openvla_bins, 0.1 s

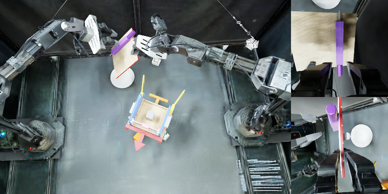R -45 -175 829, -68 -5 74, 72 18 67, 6. L -118 -232 833, 67 1 74, -32 -90 30, 30. Camera 981, -1 -32 -95

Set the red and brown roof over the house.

130 125 127 132 130 123 0 127 130 121 126 130 132 172
